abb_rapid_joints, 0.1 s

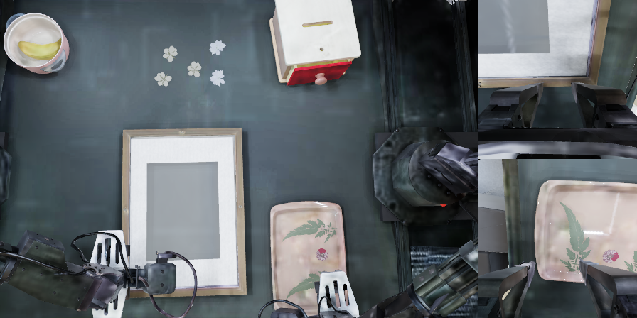R joints 47 4 29 0 57 44, -245 -249 60, 0 -2 -100, 100 8 0, 51. L joints -27 14 21 -1 53 -28, -176 137 39, -1 -1 -100, -100 -1 1, 37. Camera -79 -55 810, 14 -4 -99, -1 -100 4
T_ROB_R: MoveAbsJ [47.5,3.6,28.9,-0.3,57.2,43.7], vmax, fine, tool0;
T_ROB_R: g_MoveTo 50.7;
T_ROB_L: MoveAbsJ [-26.9,14.3,21.0,-0.7,53.1,-28.0], vmax, fine, tool0;
T_ROB_L: g_MoveTo 36.9;

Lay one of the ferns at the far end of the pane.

T_ROB_R: MoveAbsJ [47.7,3.4,29.1,-0.1,57.0,43.7], vmax, fine, tool0;
T_ROB_R: g_MoveTo 51.6;
T_ROB_L: MoveAbsJ [-26.7,14.8,21.1,-0.9,53.3,-28.0], vmax, fine, tool0;
T_ROB_L: g_MoveTo 36.5;
